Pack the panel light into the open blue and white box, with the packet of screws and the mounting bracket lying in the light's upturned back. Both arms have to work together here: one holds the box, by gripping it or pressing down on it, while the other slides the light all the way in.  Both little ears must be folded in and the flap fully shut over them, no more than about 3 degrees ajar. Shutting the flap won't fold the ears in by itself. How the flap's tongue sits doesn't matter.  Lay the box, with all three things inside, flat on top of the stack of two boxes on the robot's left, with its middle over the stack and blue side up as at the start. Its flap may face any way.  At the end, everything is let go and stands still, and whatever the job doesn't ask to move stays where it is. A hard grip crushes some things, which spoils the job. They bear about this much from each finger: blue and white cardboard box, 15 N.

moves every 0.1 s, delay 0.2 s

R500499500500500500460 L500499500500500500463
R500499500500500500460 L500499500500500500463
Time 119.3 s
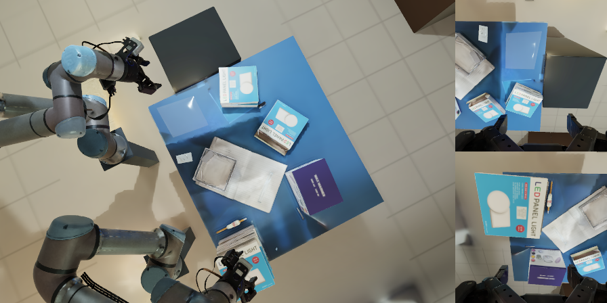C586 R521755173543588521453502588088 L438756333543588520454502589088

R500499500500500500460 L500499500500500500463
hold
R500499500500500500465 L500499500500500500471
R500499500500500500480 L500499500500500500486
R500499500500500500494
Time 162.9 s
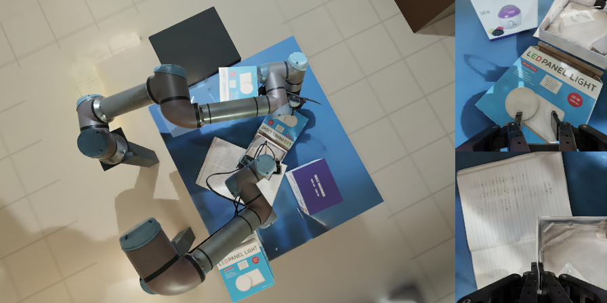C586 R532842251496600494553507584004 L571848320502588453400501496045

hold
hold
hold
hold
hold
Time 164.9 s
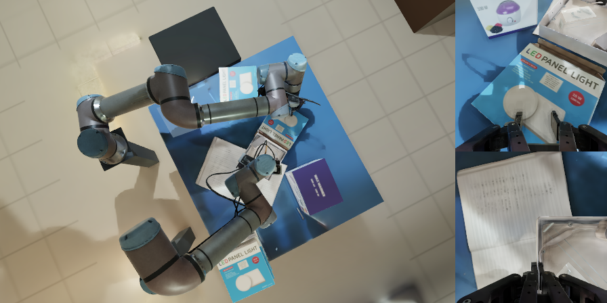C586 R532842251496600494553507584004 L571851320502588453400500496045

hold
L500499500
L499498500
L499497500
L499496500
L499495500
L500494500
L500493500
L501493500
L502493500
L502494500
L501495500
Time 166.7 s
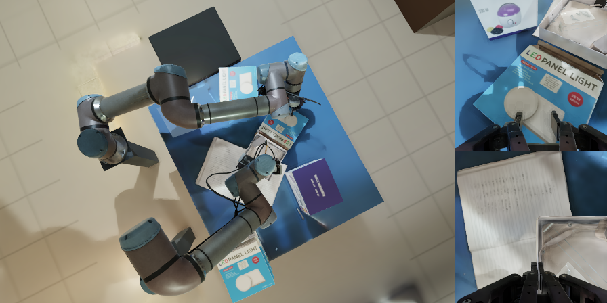C586 R532842251496600494553507584004 L571849320502588453400500496045

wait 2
L500501500
L500502500
L500503500
L500504500
L500504500
L500504500
L500504500
L500503500
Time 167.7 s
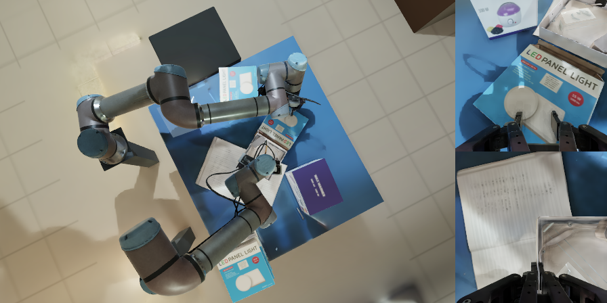C586 R532842251496600494553507584004 L571850320502588453400501496045

L500503500
L500503500
L499503500
hold
hold
hold
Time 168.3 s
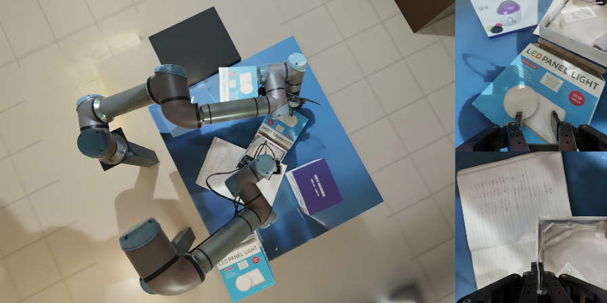C586 R532842251496600494553507584004 L571851320502588453400500496045

hold
hold
L500500500
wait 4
R502513503498501501497
R504538509494502504497
R505551512492502505497
R504545511493502504497
R503533508495501503497
R501519505497501502497
R500510502
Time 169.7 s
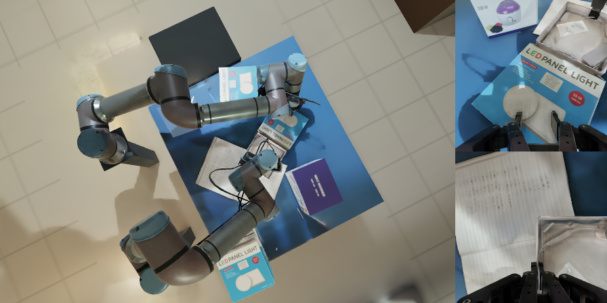C586 R534851253493599490554513583004 L571851320502588453400500496045

R499506501
R499503500
R499502500
R499502500
hold
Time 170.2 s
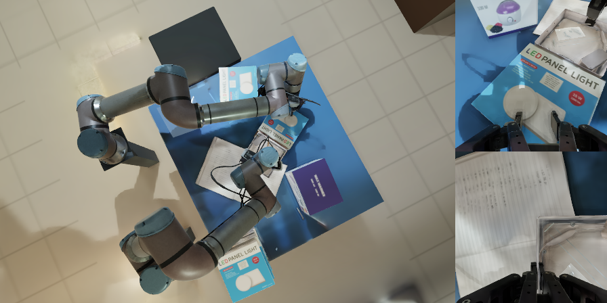C586 R534854254492599488555515582005 L571851320502588453400500496045

R501502502
R502502504
R503501505
R503501506500500499495
R503501506
R503501505
R503501505
R503501505
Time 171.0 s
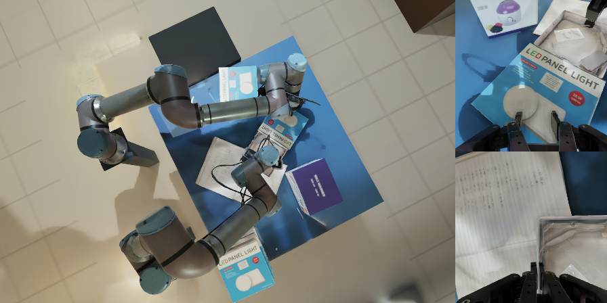C586 R535854255492599488555515582005 L571851320502588453400500496045

R503501505
R503501504
R502501504
R502501504501500500495
R502501504
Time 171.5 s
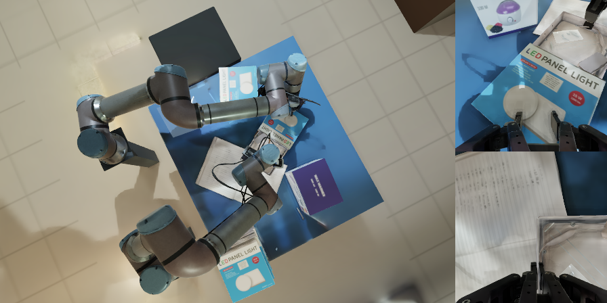C586 R536855257493599488555514582005 L571851320502588453400500496045

R502501504
R502500504
R502500504
R502500504
R502500504
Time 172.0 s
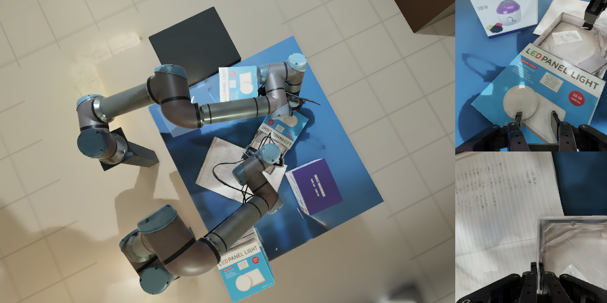C586 R536855258493599488555514583005 L571851320502588453400500496045

R501501503
R501501502
hold
hold
hold
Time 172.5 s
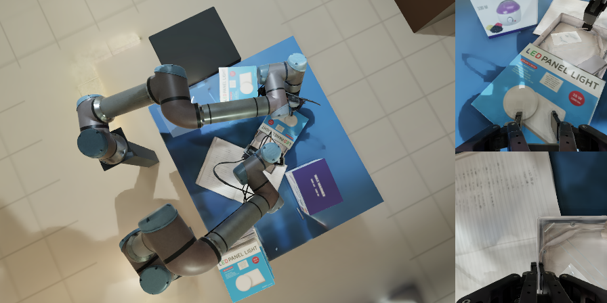C586 R537854259493599489555513583005 L571851320502588453400500496045

hold
R503501505
R506501510
R509501515501500500495
R511501518
R513501520502500499495
R513501521
R511501517
R511501517
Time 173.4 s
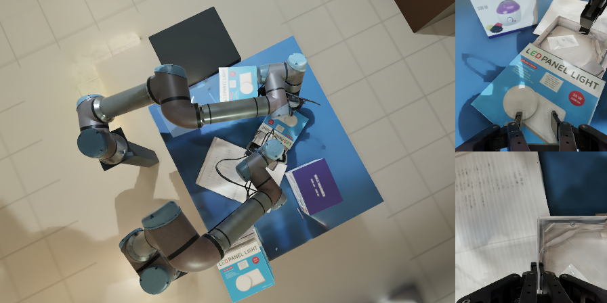C586 R540855263493599490555513583005 L571851320502588453400500496045

R511501517501499499495
R512501518
R512501519
R512501519501500499496
R512501519
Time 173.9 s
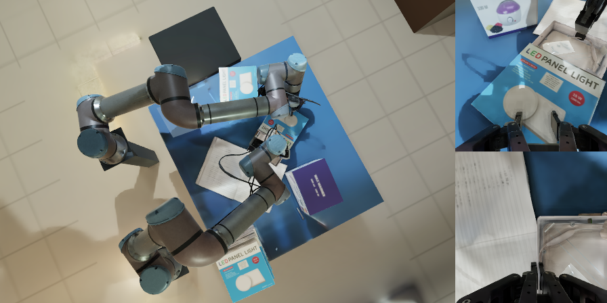C586 R544855268494599491555511583005 L571851320502588453400500496045

R511501517
R510501516502500500496
R509500514
R508500513
R507501512
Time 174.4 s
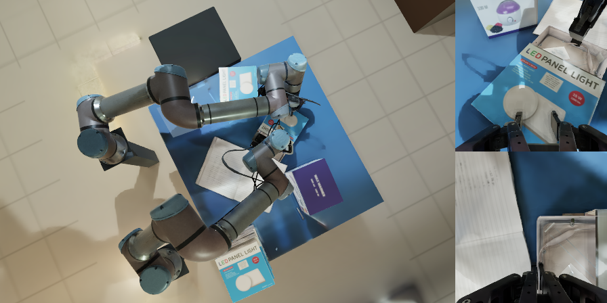C586 R547855273495600492555510583004 L571851320502588453400500496045

R506501511
R506501510
R505501509501500499496
R505501508
R504501507
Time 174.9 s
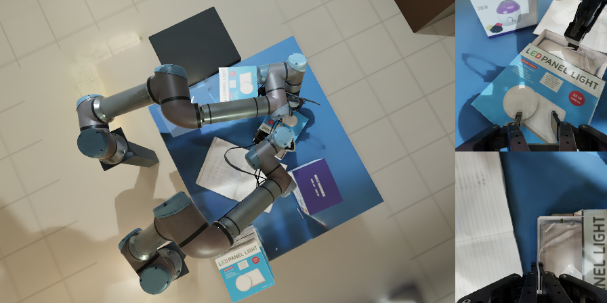C586 R550855277495600493555509583004 L571851320502588453400500496045

R504501506
R504501506
R503501505
R503501505
R502501504
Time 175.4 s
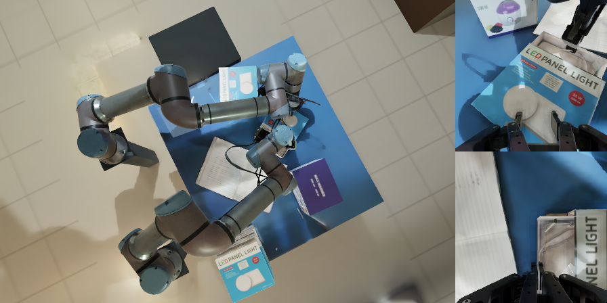C586 R551855279496600494555508583004 L571851320502588453400500496045

R502501504
R502501504
R502501504
R502501504
R502501504
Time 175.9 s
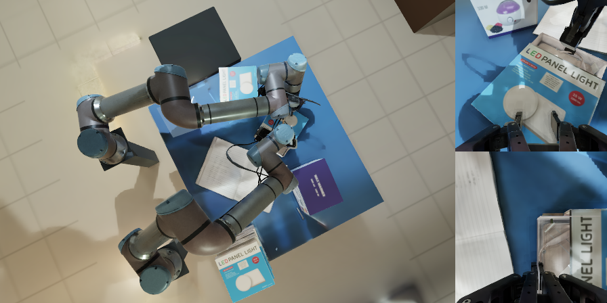C586 R552855280496600494555508583004 L571851320502588453400500496045

R502501504
R502501504
R502501504
R501501503
R501501502
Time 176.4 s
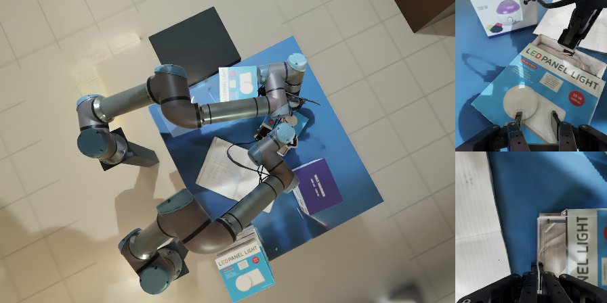C586 R553855281496600494555508583004 L571851320502588453400500496045

R500501502
hold
hold
hold
hold
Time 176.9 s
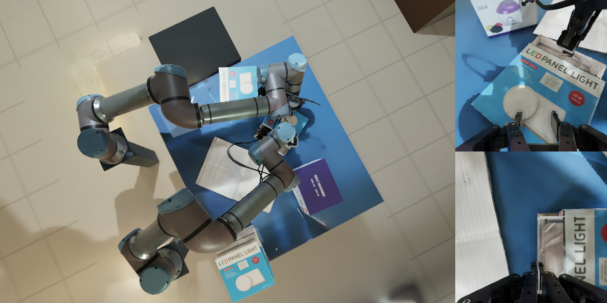C586 R553855282496600494555508583004 L571851320502588453400500496045

hold
R499500500500500500530
R500499499501500500530
R500497499501500500530
R500495499501500500530
R501485499500500499524
R502476499501501499510
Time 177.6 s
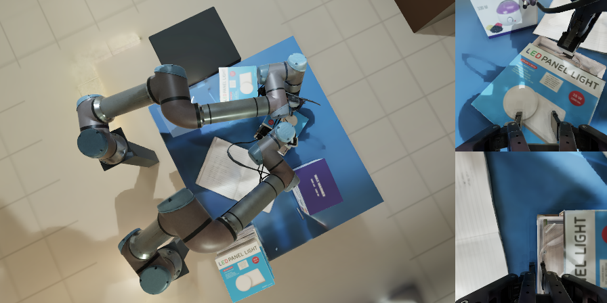C586 R552856282495600494555508583017 L571851320502588453400500496045

R501476498502508499500
R501478499504515499500
R501484498506522500500
R500490497507527500500
R500493497508530500500
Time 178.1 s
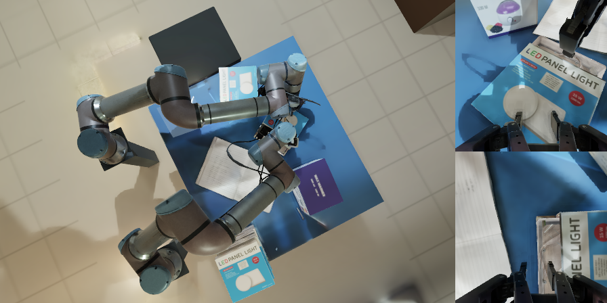C586 R552851282495600495559506580034 L571851320502588453400500496045

R500494496509531500500
R500495496509532500500
R500496496509533500500
R500496496509533500500
R500496496509533500500
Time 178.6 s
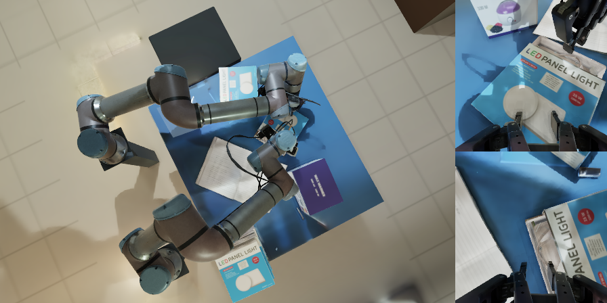C586 R552850281495600505580501559034 L571851320502588453400500496045

R500496496509533500500
R500496496509533500500
R500496496509533500500
R500496496509533500500
R500496496509533500500
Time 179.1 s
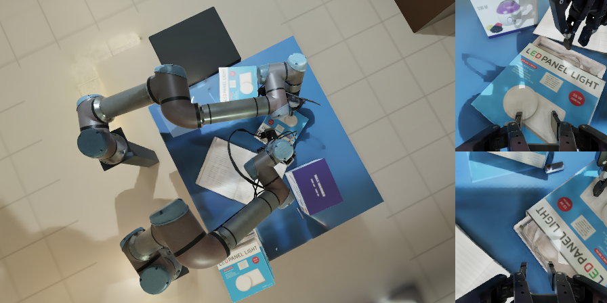C586 R551850280498599515596498529034 L571851320502588453400500496045

R500496496509533500500
R500496496509533500500
R500496496509533500500
R500495496509533500500
R500495496509533500500
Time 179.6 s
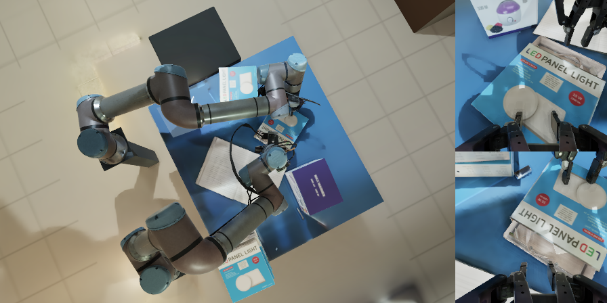C586 R550849280504597524600497494034 L571851320502588453400500496045

R500498496508530500500
R500500496507528499500
R501505497505523499500
R501510498504519499500
R501513499503514499500
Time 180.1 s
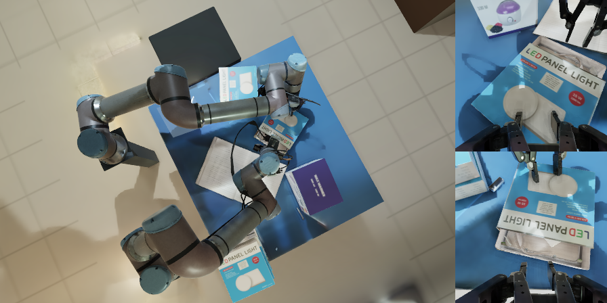C586 R550850279512595529593499462034 L571851320502588453400500496045

R501517499502512499500
R502518500501509500500
R503516502500508500500
R506512506500505500500
R507507509500503500500
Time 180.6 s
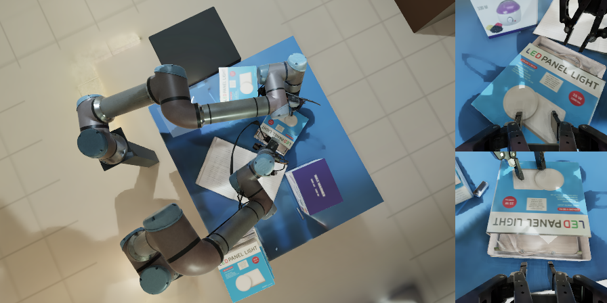C586 R550853279517594529586500448034 L571851320502588453400500496045

R508503510
R509500510
R508500510
R508499510
R508499510
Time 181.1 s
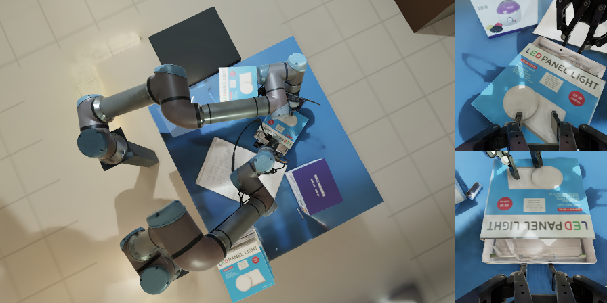C586 R552856281518594529584501446034 L571851320502588453400500496045

R508499510
R507499509
R507499508
R506498506
R505498505
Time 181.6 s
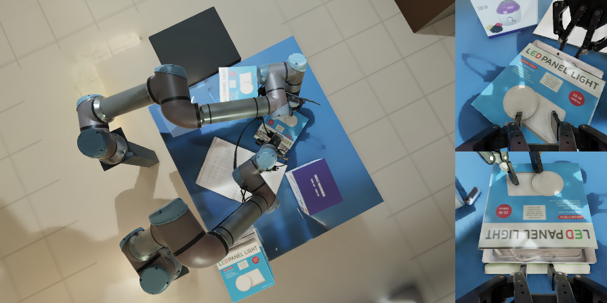C586 R554856284518594529584501446034 L571851320502588453400500496045

R505498505
R505498505
R505499505
R504499504
R504499504
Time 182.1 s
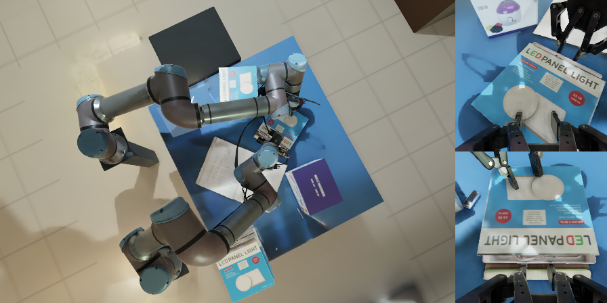C586 R555856286518594529584501446034 L571851320502588453400500496045

R504499504
R504499503
R504498503
R504498503
R504498503
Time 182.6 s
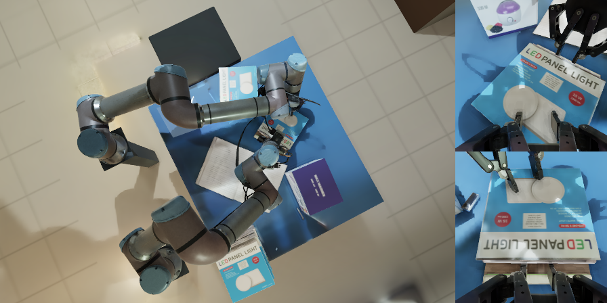C586 R556856287518594529584501446034 L571851320502588453400500496045

R504498503
R503499503
R503499503
R503499503
R503499503
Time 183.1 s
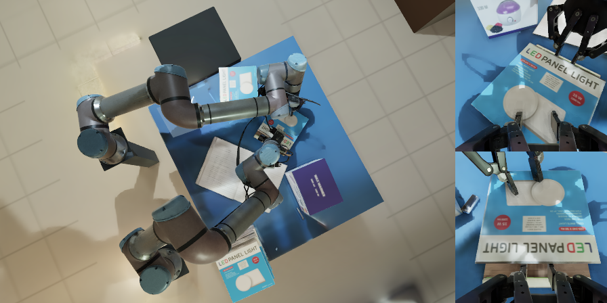C586 R556856288518594529584501446034 L571851320502588453400500496045

R503499502
R503498501
R502498501
R502498500
R502498500
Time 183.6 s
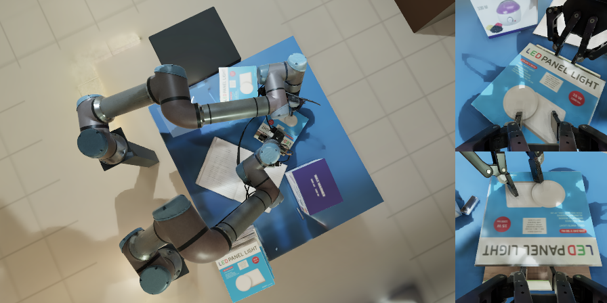C586 R557856289518594529584501446034 L571851320502588453400500496045

R502498500
R501498500
hold
L500496501
L501492502
L504489504502503498500
L507487507504506497500
L511489510507510494500
L513492512509514492500
L516495513511517490500
L517497514512519489500
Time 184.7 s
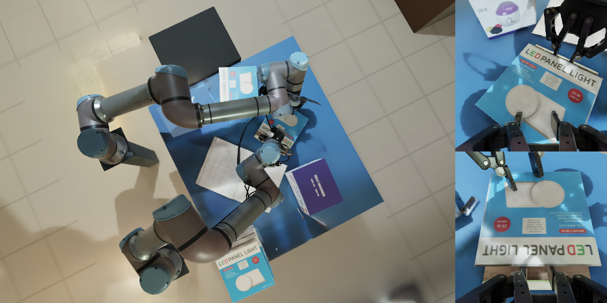C586 R557856289518594529584500446034 L572849322502590456400503500045

L518498514512521488500
L518499514512521488500
L518499514513521488500
L518499514513521488500
L518499514513521488500
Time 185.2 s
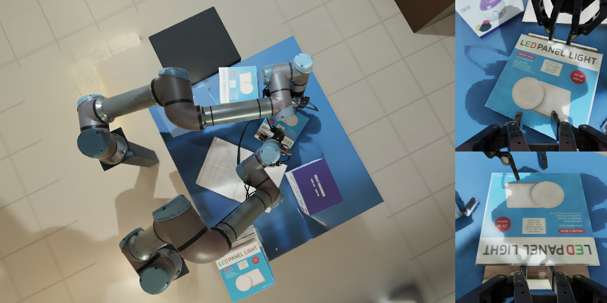C586 R557856289519594529584500446034 L577848326505594466403512521045

L518499514513521488500
L515498511510516491500
L513500509509514492500
L511503508508512493500
L509506506506509495500
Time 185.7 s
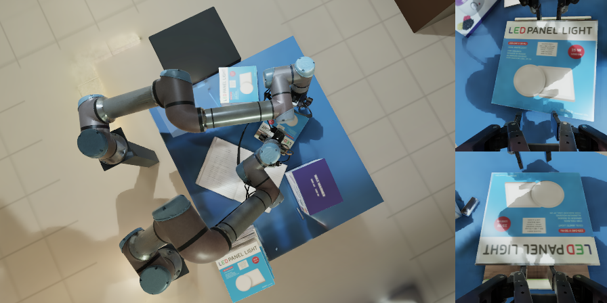C586 R557856289518594529584500446034 L582848330510597477411519542045

L506509503504507496500
L504509502502504498500
L502508500
L501508500
L500509499
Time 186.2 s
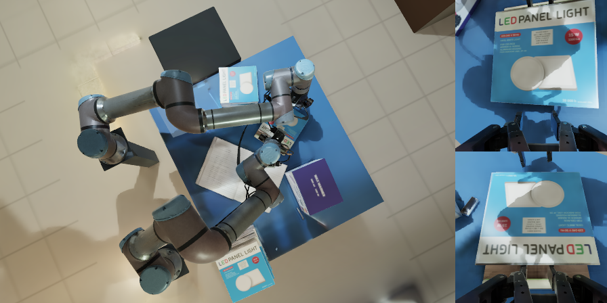C586 R557856289518594529584500446034 L584850332513597481417521551045

L500508499
L500508499
L500508499
L500506499
L499505498
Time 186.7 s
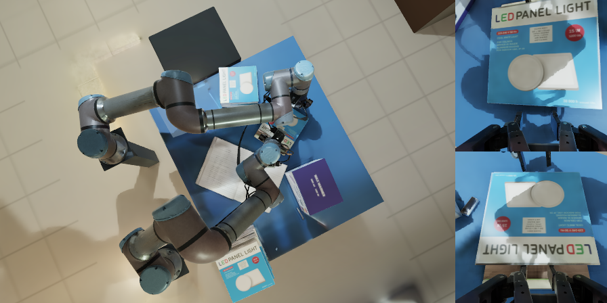C586 R557856289518594529584500446034 L584853332513597481417521552045

L499504497
L499503497
L499501497
L500499497
L500498497
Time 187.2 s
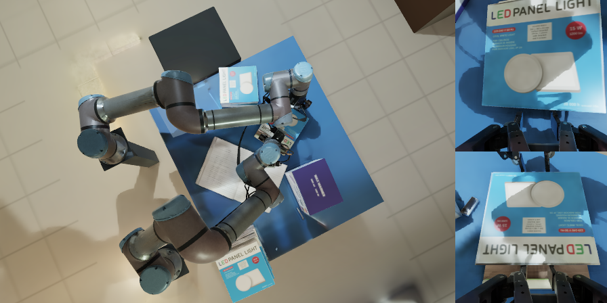C586 R557856289518594529584500446034 L584856331512597481417520552045

L500498497
L499497497
L499497497
L499496497
L499496496
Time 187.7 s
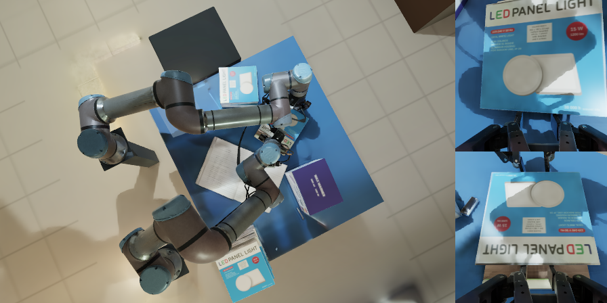C586 R557856289518594529584500446034 L583857331512597481417520552045

L499496496
L499496496
L499496497
L500495497
L500495498
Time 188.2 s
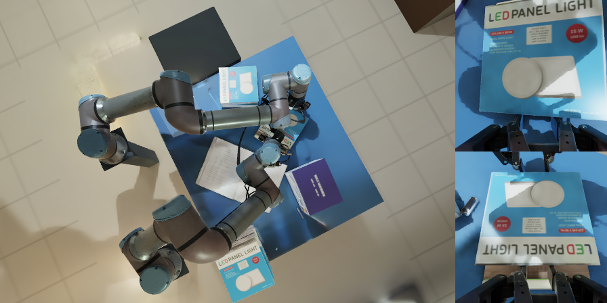C586 R557856289518594529584500446034 L583857330512597481417520552045

L501495498
L501495498
L501495498
L501495498
L501495498
L501495498
L501495497
L501495497
L501495497
L501495497
L501495497
L501495497
L501495497
L501495497
L501495497
L501495497
R500497501 L501492497
R500494501 L501489497
R500485501 L500481498
R500476501 L500473498
R498467504 L498465501
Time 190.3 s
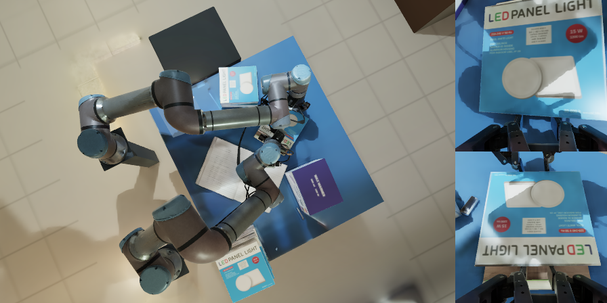C586 R557856289518594528584500446034 L582857329512598482417520552045

R495461507 L495459503
R489459511 L490457508
R485457515 L486455511
R482456517 L483455513
R480456518 L481456515
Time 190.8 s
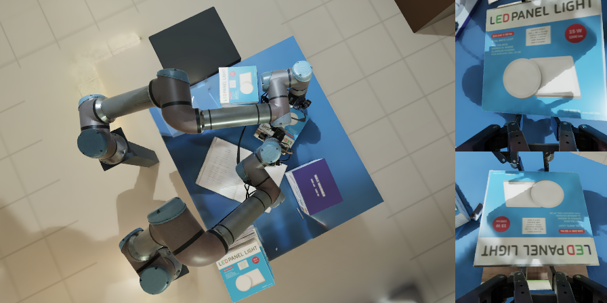C586 R556848290518594528584500445034 L581848330512598482417520552045

R481459517 L481458514
R482461517 L482461513
R486471513 L487470509
R491479509 L491479506
R495486506 L495486502
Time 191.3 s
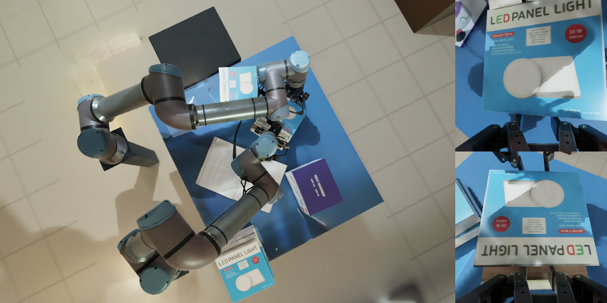C586 R550837294518594528584500445034 L576836335513598482417520552045

R497491504 L497491500
R498493503 L499493499
R499494502 L499494499
R499495502 L500495498
R500495502 L500495498
